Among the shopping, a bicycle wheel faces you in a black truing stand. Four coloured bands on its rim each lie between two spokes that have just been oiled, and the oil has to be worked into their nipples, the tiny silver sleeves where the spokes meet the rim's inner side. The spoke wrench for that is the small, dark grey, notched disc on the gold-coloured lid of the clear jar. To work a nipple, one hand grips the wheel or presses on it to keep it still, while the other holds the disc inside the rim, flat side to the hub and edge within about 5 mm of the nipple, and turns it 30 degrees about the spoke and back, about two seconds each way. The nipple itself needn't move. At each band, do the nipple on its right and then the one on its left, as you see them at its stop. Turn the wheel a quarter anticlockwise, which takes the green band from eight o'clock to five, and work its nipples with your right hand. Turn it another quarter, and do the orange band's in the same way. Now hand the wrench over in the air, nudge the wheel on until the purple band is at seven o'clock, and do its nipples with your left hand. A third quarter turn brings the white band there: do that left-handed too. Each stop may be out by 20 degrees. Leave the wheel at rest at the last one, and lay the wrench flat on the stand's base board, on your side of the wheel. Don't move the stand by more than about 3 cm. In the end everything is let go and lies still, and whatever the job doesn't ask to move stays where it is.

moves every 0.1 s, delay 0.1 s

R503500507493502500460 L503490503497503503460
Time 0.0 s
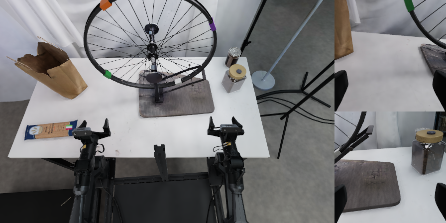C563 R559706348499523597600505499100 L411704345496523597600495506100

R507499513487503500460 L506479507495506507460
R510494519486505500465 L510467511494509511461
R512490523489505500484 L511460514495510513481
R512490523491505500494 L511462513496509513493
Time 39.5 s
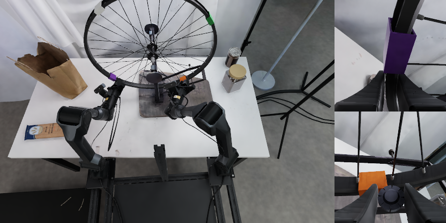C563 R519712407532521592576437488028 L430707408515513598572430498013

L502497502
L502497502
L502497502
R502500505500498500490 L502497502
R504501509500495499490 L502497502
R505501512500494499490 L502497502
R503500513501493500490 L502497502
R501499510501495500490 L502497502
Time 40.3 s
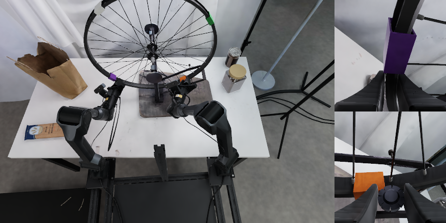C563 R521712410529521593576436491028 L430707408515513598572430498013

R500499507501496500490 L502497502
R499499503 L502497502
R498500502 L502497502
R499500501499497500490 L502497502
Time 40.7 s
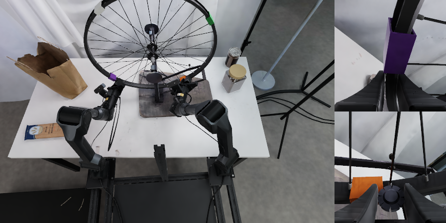C563 R522712412527520594576436492028 L430707408515513598572430498013

R499500501497496500490 L502497502
R499500500496494500490 L502497502
R499499500495493499490 L501497502
R499499500494492499490 L502497502
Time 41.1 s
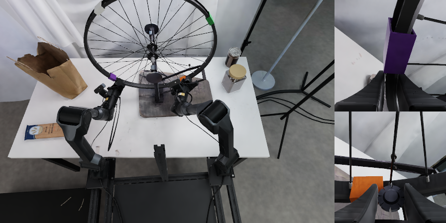C563 R522712411522524595577436498028 L430707408515513598572430498013

R499499501493491498490 L502497502
R498499501493490498490 L502497502
R498499501493490498490 L501497502
R498500500493490498490 L501497502
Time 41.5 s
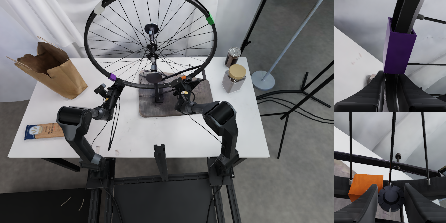C563 R522712412514531594576436510028 L430707408515513598572430498013

R498500500493490498490 L501497502
R498500500493490498490 L502497502
R498499500493490498490 L502497502
R498499500492490498490 L502497502
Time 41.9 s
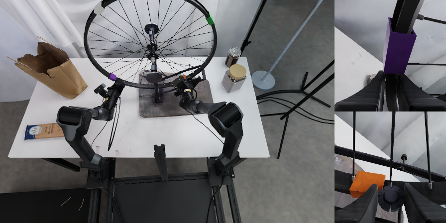C563 R522712411505538592574437522028 L430707408515513598572430498013

R498499500492489498490 L502497502
R498499500493489498490 L502497502
R498499501493490499490 L501497502
R497498501494490499490 L501497502
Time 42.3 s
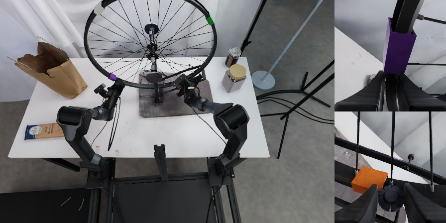C563 R522712411497546589571438535028 L430707408515513598572430498013

R497497502494490499490 L502497502
R498497502494491499490 L502497502
R498497502494491499490 L502497502
R498496502495493500490 L501497502
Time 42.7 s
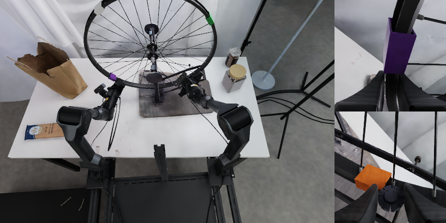C563 R522713411489552584565440546028 L430707408515513598572430498013

R498496502496495501490 L502497502
R497496501499498501490 L502497502
R496497501502501501490 L502497502
R496497501504503502490 L501497502
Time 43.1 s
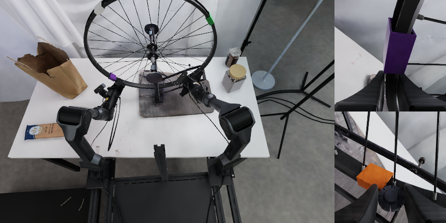C563 R522712411486555582564442550028 L430707408515513598572430498013

R497497501506505501490 L501497502
R497500500506507501490 L502497502
R497501500507508501490 L502497502
R498503500507508501490 L502497502
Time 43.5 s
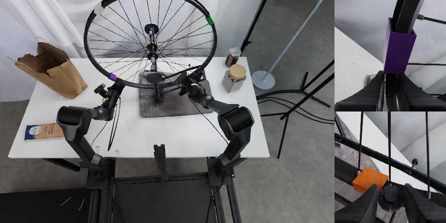C563 R522711411492548587569439540028 L430707408515513598572430498013

R498504500507508500490 L501497502
R497503500507508500490 L501497502
R497503500507508500490 L501497502
R498503500506509501490 L502497502
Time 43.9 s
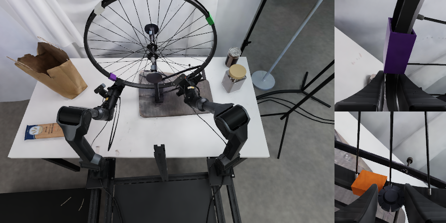C563 R522711411499541591572437529028 L430707408515513598572430498013

R499503500506509501490 L502497502
R499504500506509501490 L502497502
R499503501507509501490 L502497502
R499502501507509501490 L502497502
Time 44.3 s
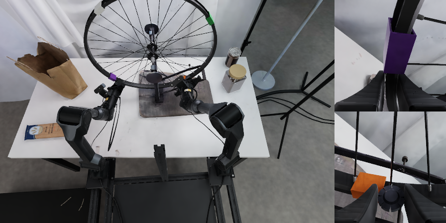C563 R522712411508535593574435518028 L430707408515513598572430498013

R499501501507510501490 L502497502
R498500501508510502490 L502497502
R498500501508510502490 L501497502
R498500501507509502490 L501497502
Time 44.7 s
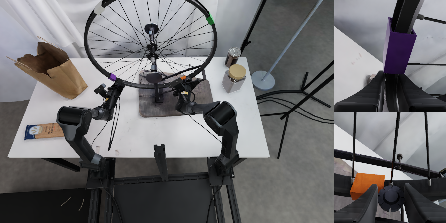C563 R522712411517527595576435505028 L430707408515513598572430498013

R498499502507508502490 L502497502
R498500501506506501490 L502497502
R498500501505505501490 L502497502
R492502497502502504490 L501497502
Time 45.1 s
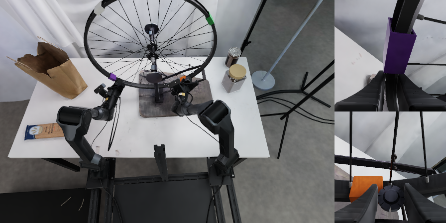C563 R522712411524521595576435495028 L430707408515513598572430498013

R486505493500500507490 L502497502
R481508494499499509490 L502497502
R481510497498499508490 L502497502
R482511499498499507490 L501497502
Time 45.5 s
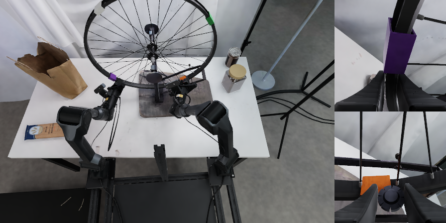C563 R518713409522523595581441495028 L430707408515513598572430498013

R486509500498499505490 L501497502
R489508502499499504490 L501497502
R490508504499498504490 L502497502
R490509505498498505490 L502497502
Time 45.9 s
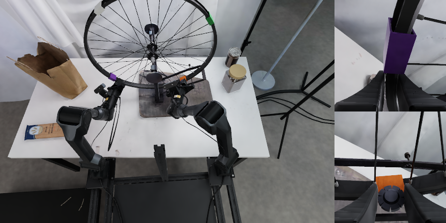C563 R515715409521525595583445496028 L430707408515513598572430498013

R489508506498498505490 L502497502
R489508507499498504490 L502497502
R491506507499498503490 L502497502
R494505505 L502497502
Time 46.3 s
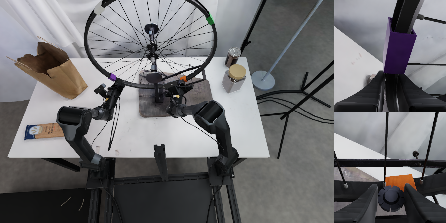C563 R512717411518528594586449498028 L430707408515513598572430498013

R495503504 L502497502
R496502503 L501497502
R496502503 L501497502
R496502503 L501497502
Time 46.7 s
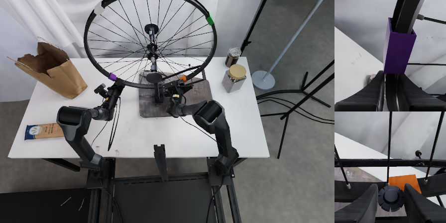C563 R512718411518528594586450499028 L430707408515513598572430498013

R497501502 L502497502
R498501501 L502497502
L502497502
L502497502
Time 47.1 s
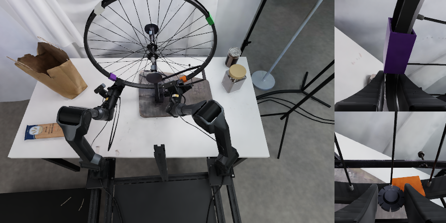C563 R511718411517528594586450500028 L430707408515513598572430498013

L502497502
L502497502
R501500501500499500490 L502497502
R501500501499497500490 L501497502
R502500501497495500490 L501497502
R502500499496493499490 L501497502
R502499498495492499490 L502497502
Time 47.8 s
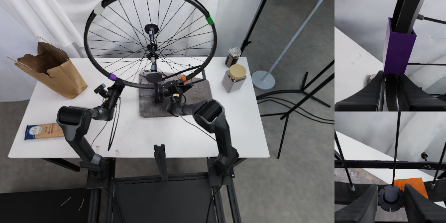C563 R511719412512531594586450505028 L430707408515513598572430498013

R503498498495491499490 L502497502
R503498498495490499490 L502497502
R503498499495490498490 L502497502
R503498499495490498490 L502497502
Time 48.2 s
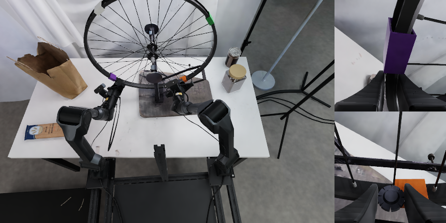C563 R511719412503536593585450517028 L430707408515513598572430498013

R503498499495490498490 L501497502
R503498499495490498490 L501497502
R503498499495490498490 L501497502
R504498499495490498490 L502497502
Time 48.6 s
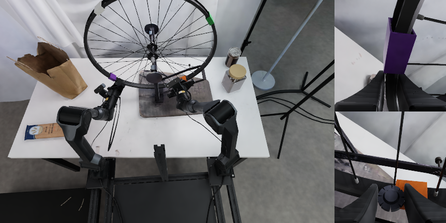C563 R511719412493542590582451529028 L430707408515513598572430498013

R504498499495490498490 L502497501
R504498499495491499490 L502497502
R504498499495491499490 L501497502
R504498500495491499490 L501497502
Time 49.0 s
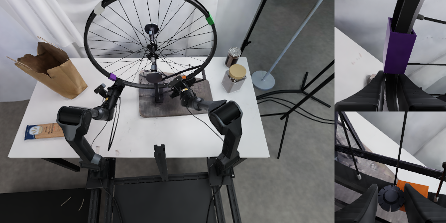C563 R511719411483547586577452542028 L430707408515513598571430498013

R504498500495491500490 L502497502
R504498500495492500490 L502497502
R504498500495493500490 L502497502
R504498500496495500490 L501497502
